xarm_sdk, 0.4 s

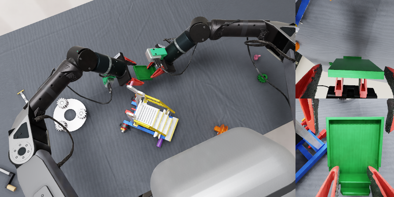R 477 -79 131, -2 75 -67, 98 -10 -15, 35. L 485 -17 160, -18 -60 -78, 98 -11 -15, 75. Camera 217 68 923, 21 -10 -97, -44 -90 0
right.set_servo_cartesian([476.6, -78.9, 131.4, -167.6, -47.1, 75.0])
right.set_gripper_position(329)
left.set_servo_cartesian([485.5, -17.4, 159.9, -169.2, 37.6, 90.3])
left.set_gripper_position(713)

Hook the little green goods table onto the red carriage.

right.set_servo_cartesian([476.9, -79.0, 131.4, -167.8, -47.0, 75.1])
right.set_gripper_position(0)
left.set_servo_cartesian([486.0, -19.8, 155.7, -169.1, 37.6, 90.6])
left.set_gripper_position(702)
